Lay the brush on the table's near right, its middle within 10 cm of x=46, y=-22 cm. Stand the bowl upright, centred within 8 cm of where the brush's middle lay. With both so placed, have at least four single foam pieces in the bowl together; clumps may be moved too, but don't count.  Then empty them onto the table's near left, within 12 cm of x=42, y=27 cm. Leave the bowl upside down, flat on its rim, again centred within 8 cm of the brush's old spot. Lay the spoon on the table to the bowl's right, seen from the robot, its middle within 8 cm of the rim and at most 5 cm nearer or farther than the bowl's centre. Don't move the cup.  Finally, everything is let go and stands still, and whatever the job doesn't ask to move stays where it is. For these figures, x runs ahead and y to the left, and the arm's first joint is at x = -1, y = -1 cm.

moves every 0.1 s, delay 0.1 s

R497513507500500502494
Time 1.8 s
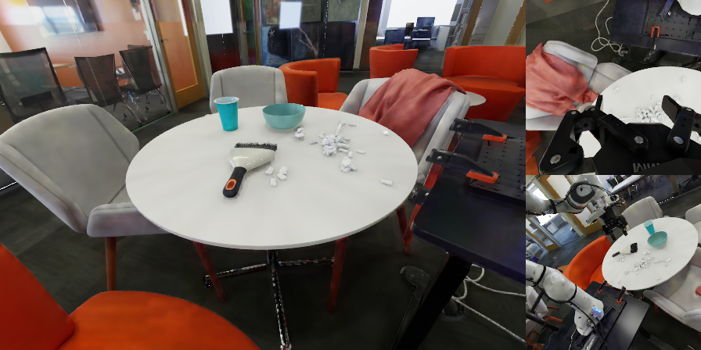C533 R599489425533594497448516416088e641393332

R494526514500500503494
R493532516500500504500
R493539519500499505493
R492543520499499506493
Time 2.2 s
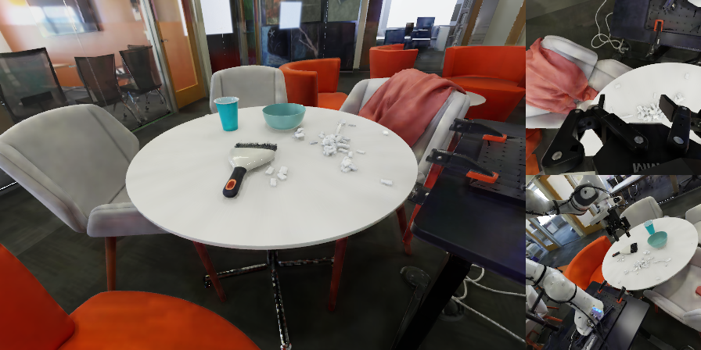C533 R597496429531595498448515416080e639393335

R491544522499499506495
R494535518499499505500
R493535519499499505493
R492537520500499506493
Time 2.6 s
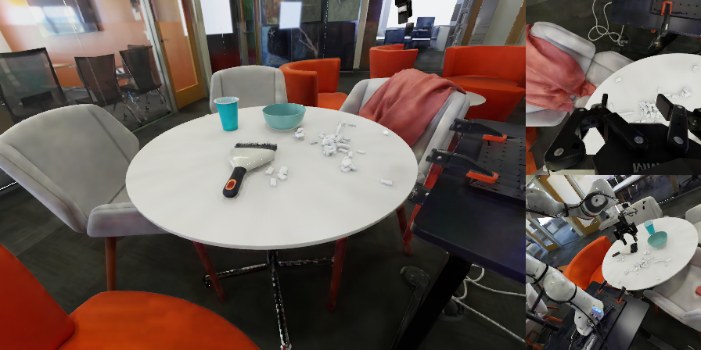C533 R595507435527596498447513416075e634394342

R491540522500499507493
R493533518500499506500
R494535519499499505492
R493537520499499506492
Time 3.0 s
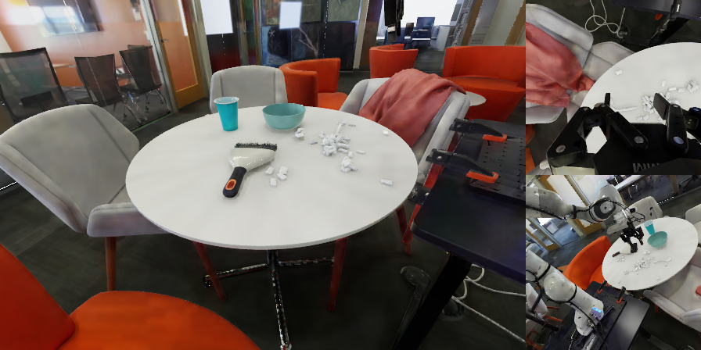C533 R592518440522598499447511416066e629395349

R491540524500498506495
R493533521500499505500
R493534523500499505493
R491536524500499505493
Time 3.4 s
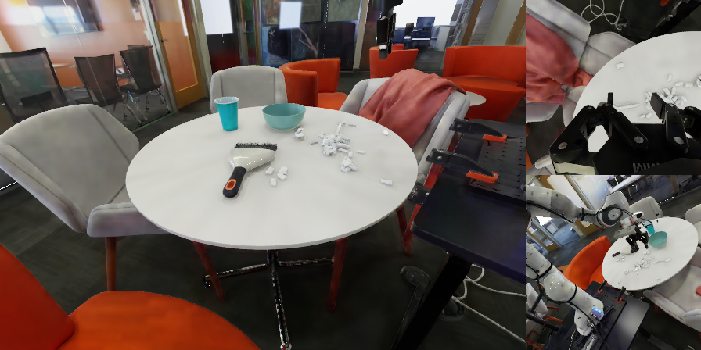C533 R590529444517598499447508416059e624398356

R490539527500498506494
R492533523500498505500
R492535524500498505493
R491537525500499505493
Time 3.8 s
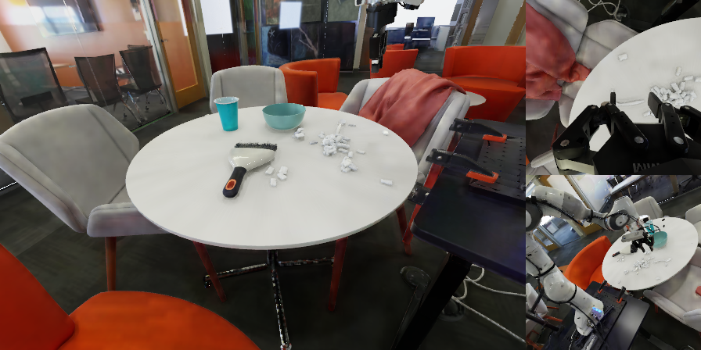C533 R588539450513599499447506415051e619402364

R489541526500499506495
R490534522500499505500
R490537523500498505493
R489538524500498506493
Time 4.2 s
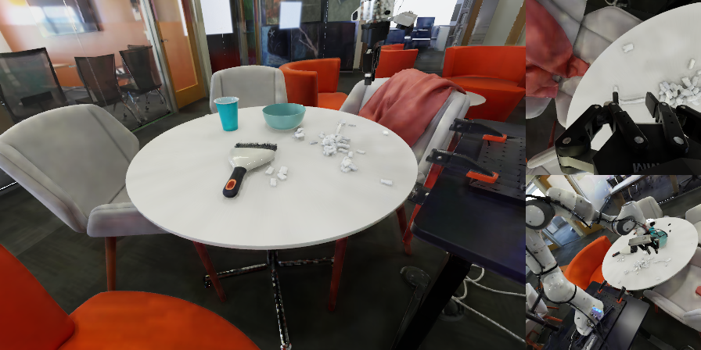C533 R586549455509600499447504415044e615408372

R488542525500498506495
R490535522500499505500
R491538520500499505495
R491539517500499505495
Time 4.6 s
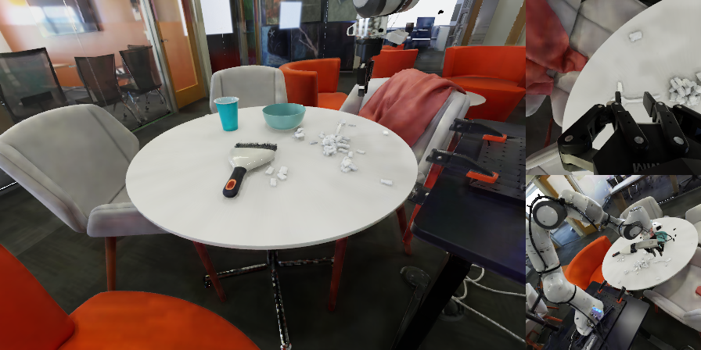C533 R584560461505600500448502415039e612415380

R492538515500499504495
R493536514500499504500
R494527512500499503500
R494522509500499503500
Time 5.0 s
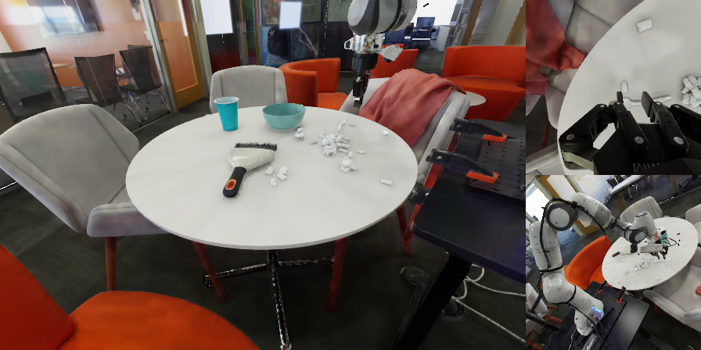C533 R583570463502600499448501415034e610421386

R495518507
R495516506
R496515505
R497513504
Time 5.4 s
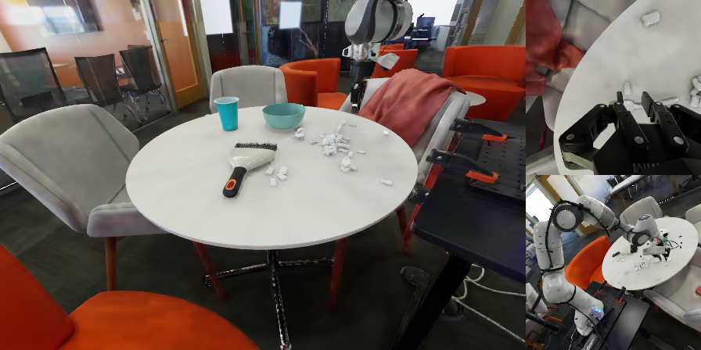C533 R583574464502600499448500415034e609425389

R497513504
R497512503
R497512503
R497509503
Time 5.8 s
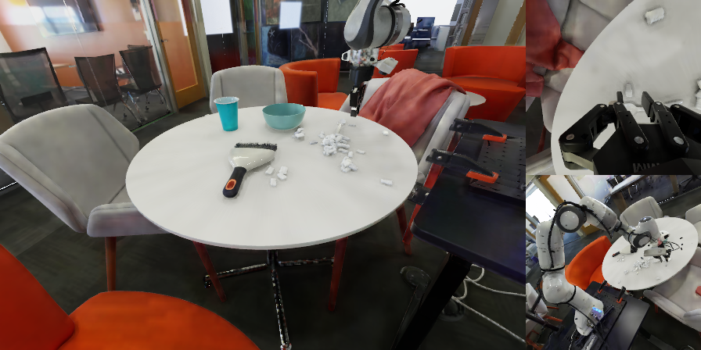C533 R583578465502600499448500414034e609427391

R497506503
R497504503
R497502503
R498502502
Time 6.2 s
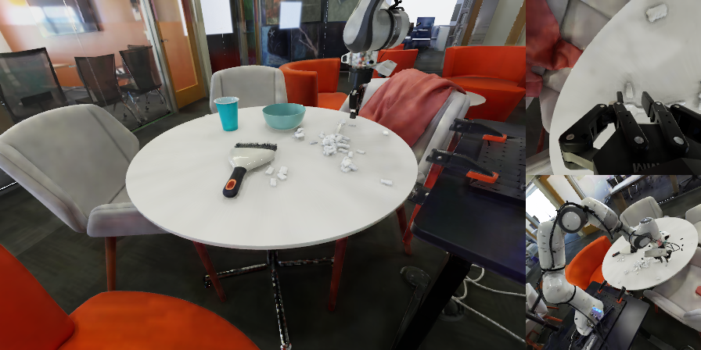C533 R582579465501600499448500414034e608429391

R499501502
R499501501
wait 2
R499502500
R499502500
hold
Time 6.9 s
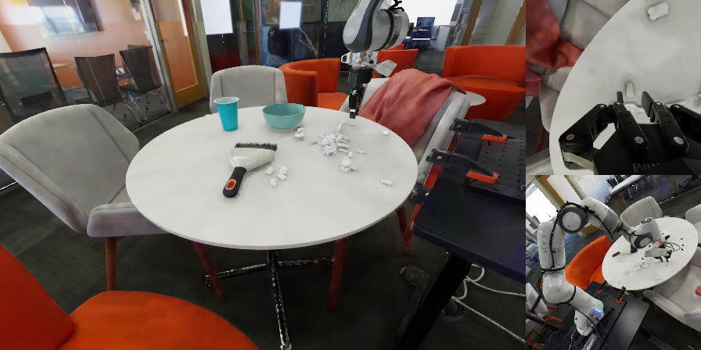C533 R582579465501600499448500414034e609429392

hold
hold
hold
hold
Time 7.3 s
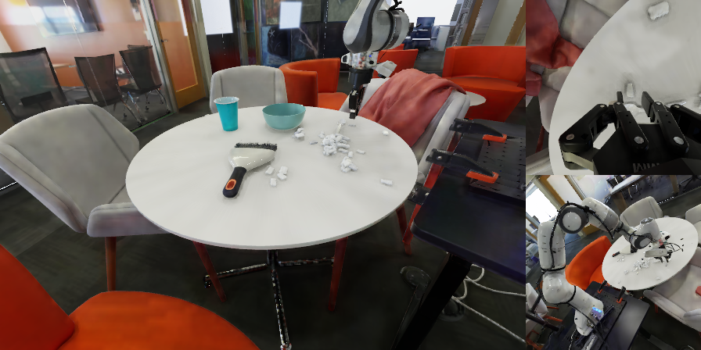C533 R582579465500600499449500414034e609429392

hold
hold
R500502500500497500500
R499505500500495500500
R500507500500494500500
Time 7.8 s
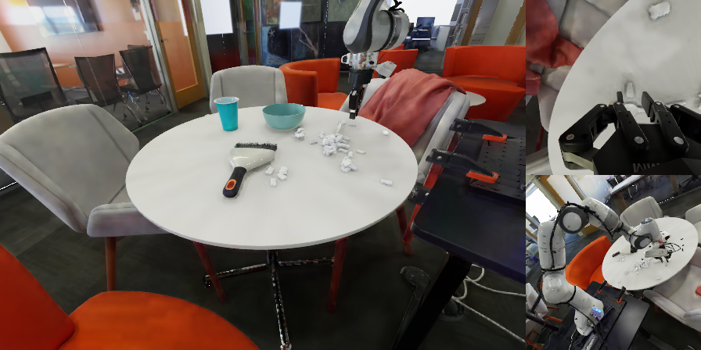C533 R582580465500600499450499413034e609429392

R500509500500494500500
R501510500500493499500
R501509500501493499500
R501510501501495499500
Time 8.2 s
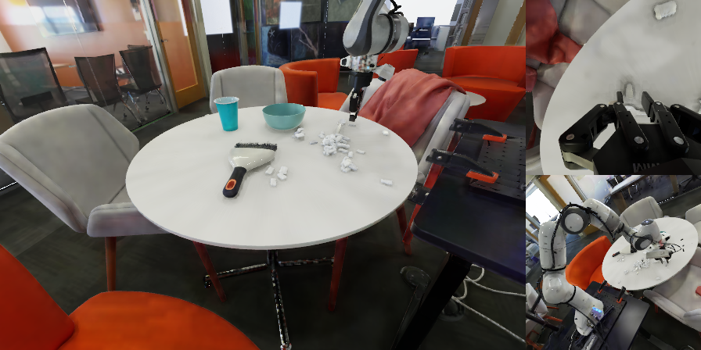C533 R582582465499600499455499410034e609431393

R501510501501497499500
R502509501
R502508502
R502508502
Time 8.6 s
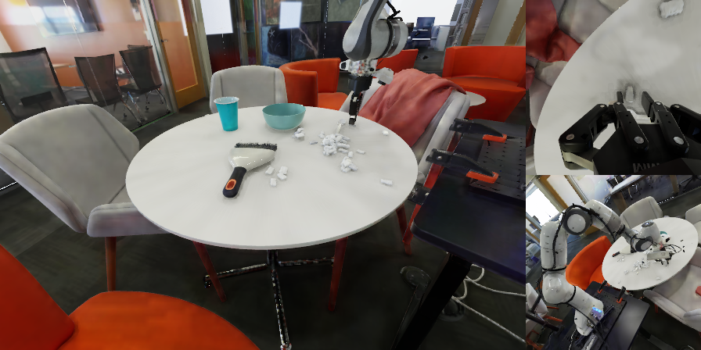C533 R582585465499600500457499410034e609433394

R501507502
R501507501
R501507501
R501507501
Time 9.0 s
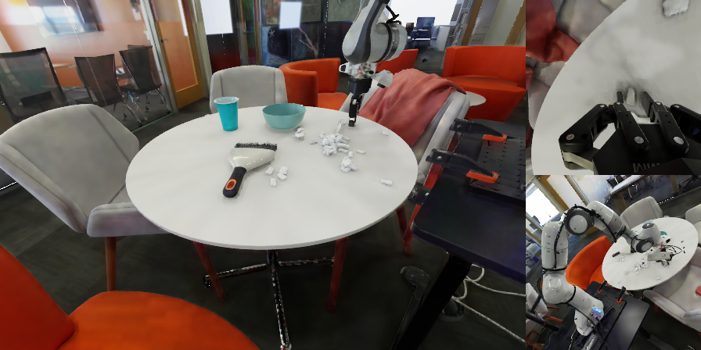C533 R581587465499600500457499410034e608434395

R502507502
R502507502
R502507502
R502509501
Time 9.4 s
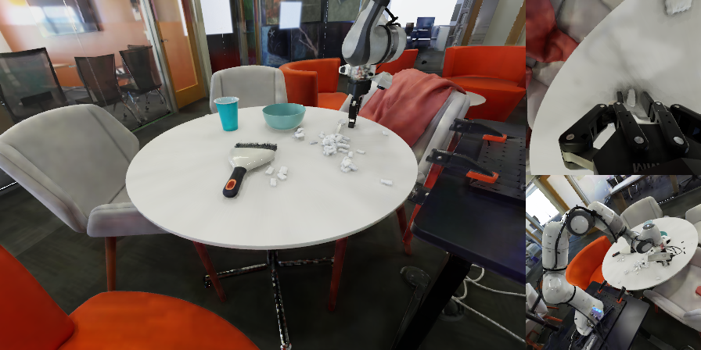C533 R581588465499600500457499410034e608435396

R500500500500500500500
hold
R500499500
hold
R501499499500500499466
R501499499500499499466
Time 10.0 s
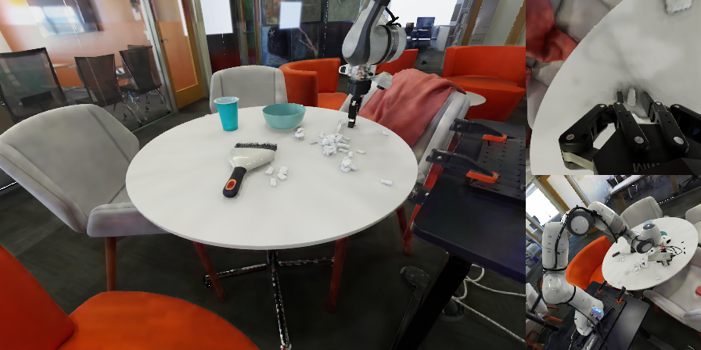C533 R581588465498600500456499410031e609435396

R501499499500499499469
R501500498500499499479
R502500498500499499488
R502500498500500499491
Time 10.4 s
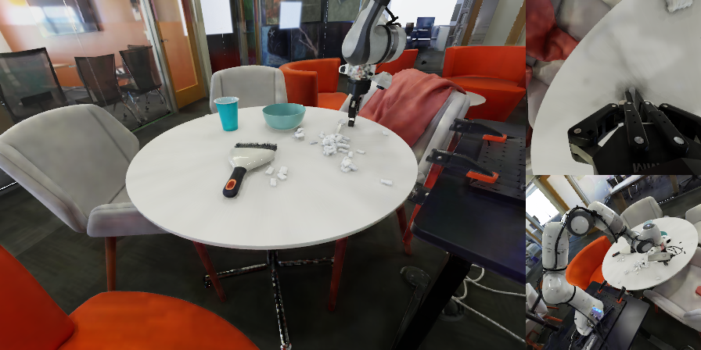C533 R581588465498600500456499410009e609435396

R502500498500500499491
R502500498500500499491
R502500498
R502500498
R502500498
R502500498
R502486498
R502472498
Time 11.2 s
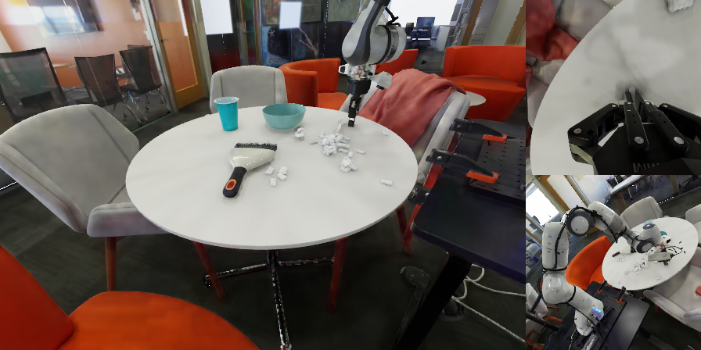C533 R581588465498600500457500410009e609434395

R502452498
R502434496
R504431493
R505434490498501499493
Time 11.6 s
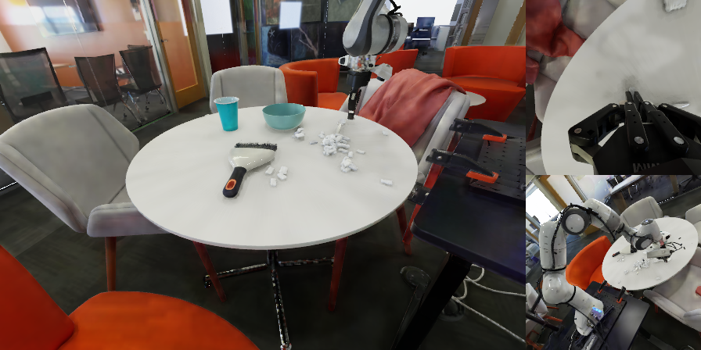C533 R580576468498600502458501409000e611428392

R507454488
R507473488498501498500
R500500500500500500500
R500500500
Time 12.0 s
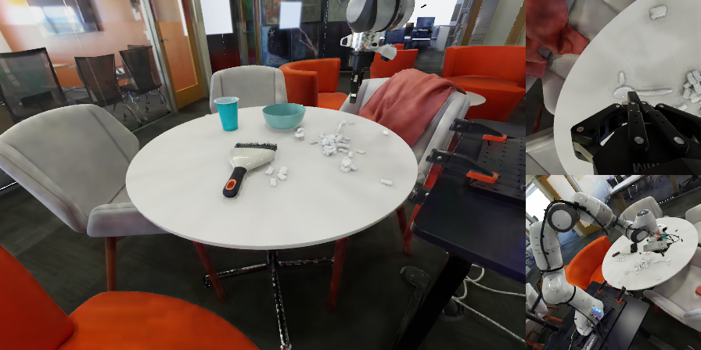C533 R580566467497600502458500409000e613421387

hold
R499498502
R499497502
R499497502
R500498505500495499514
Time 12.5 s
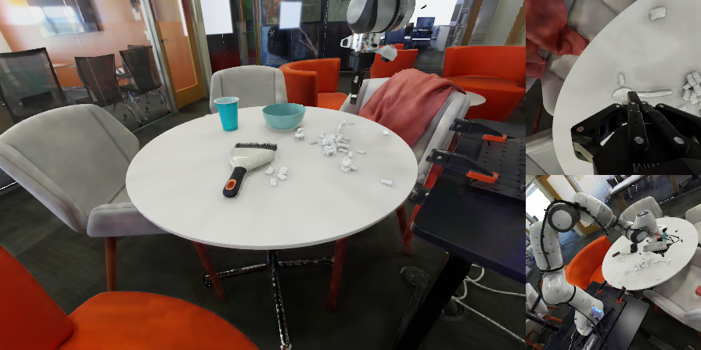C533 R580567467498600502458500409000e613421388

R500498508499490499514
R501508511499486498525
R501516511498485498516
R501522510497487498514
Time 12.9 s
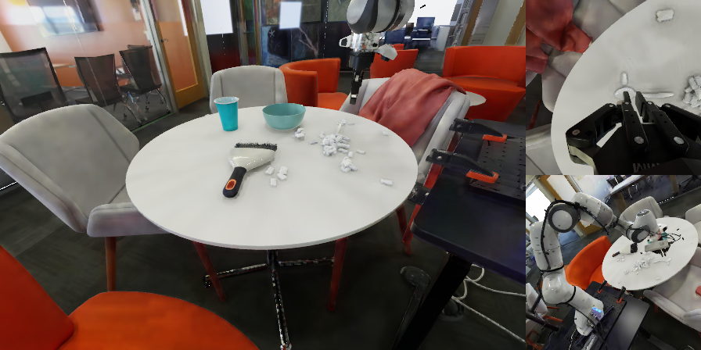C533 R581567469499600503467502406022e613423389

R500523507497491499506
R499521506498494499500
R498516504498496500500
R497513504499497500500
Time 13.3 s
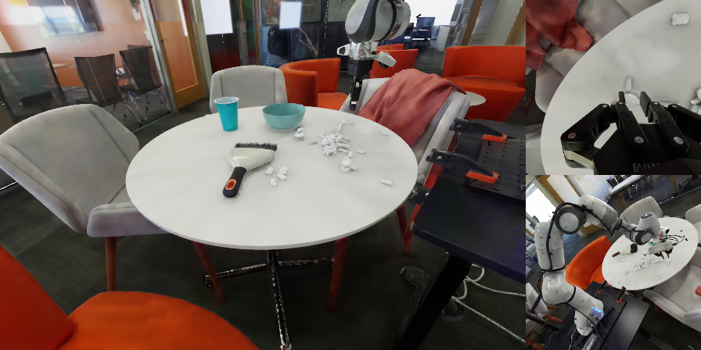C533 R581574470500600501472501404028e613427392

R497511504
R498510505
R498510505
R498509505
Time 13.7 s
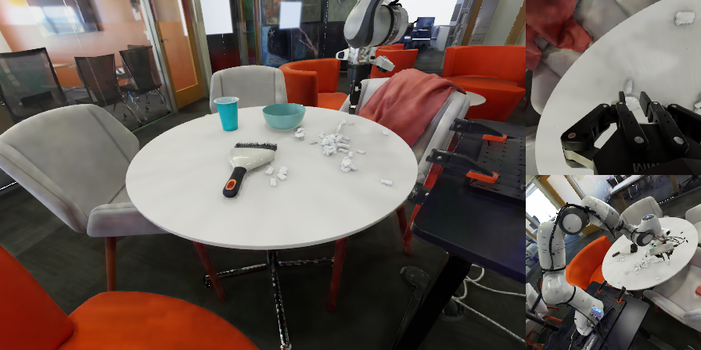C533 R581577470500600500473500404028e612429393

R498506505
R498504505
R498502504
R498501504
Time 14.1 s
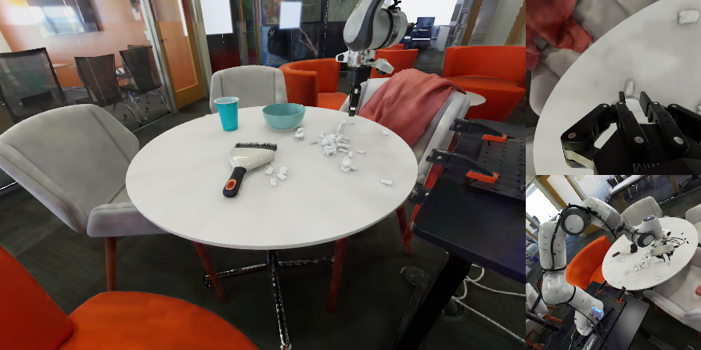C533 R581578470500600500473500404028e612430394

R498501504
R498501504
R498501504
R498501504
R498501503
R498501503
R499501502
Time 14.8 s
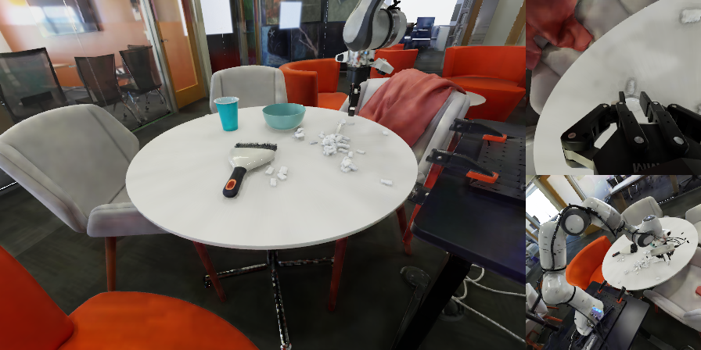C533 R581578470500600500474500403028e612431394

hold
hold
hold
R500503500500501500500
R501506499500502500500
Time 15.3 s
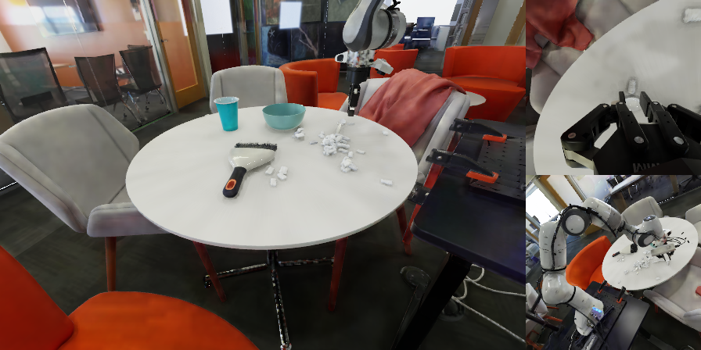C533 R581579471500600500474500403028e612431395

R501505499
R501507499500504500500
R501508499500505500500
R501506500500505500500
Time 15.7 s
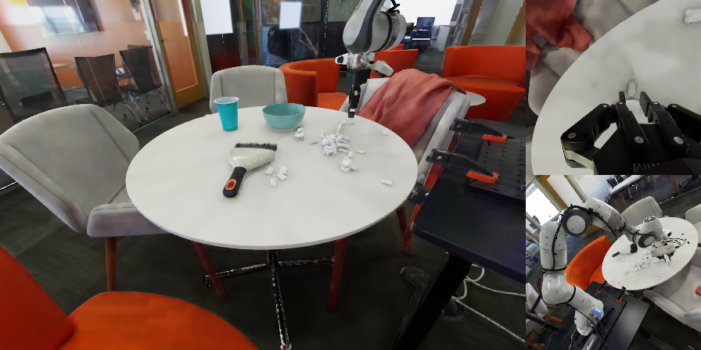C533 R581580470500600500474500403028e612432395

R501507499500506500500
R501507500500507500500
R500506500500507500500
R500507500500506500500
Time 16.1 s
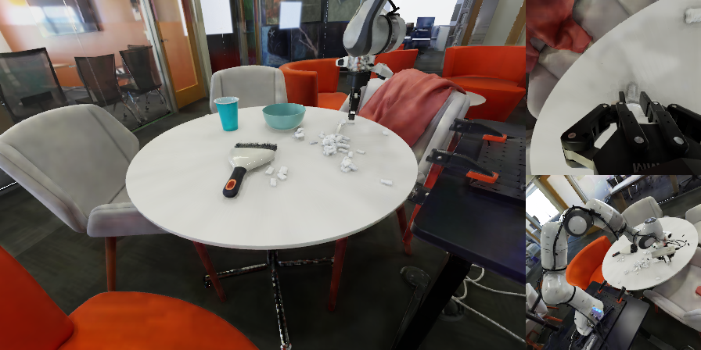C533 R582583470500600500472500404028e612433396

R499508500500505500500
R499508501501504501500
R499508501501504501500
R499508501500504500500
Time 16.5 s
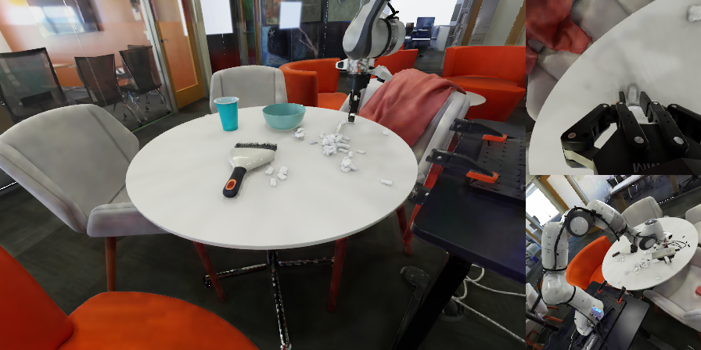C533 R582585470500600500471500404028e611435397

R499507500500504500500
R499507501500504500500
R499507500500504500500
R499507500500504500500
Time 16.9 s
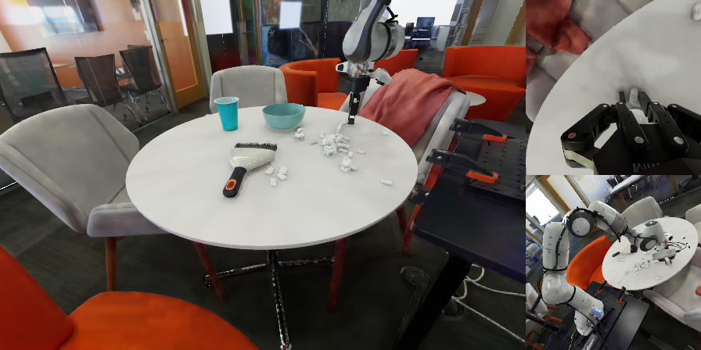C533 R582587470500600500471500404028e611436398

R499507500500504501500
R499507501500504501500
R498507501500504501500
R498509500500504500500
